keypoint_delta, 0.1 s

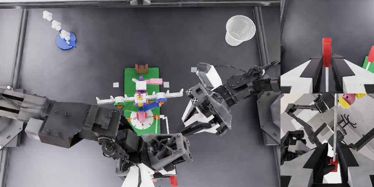R 91 578 80, -81 34 -48, 54 76 -36, 12. L 57 556 -4, 55 76 -35, -83 48 -26, 9. Camera 800, -1 96 29, 100 1 0

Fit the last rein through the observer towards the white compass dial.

R508499504499500501504506498 L500500500508496503492504498
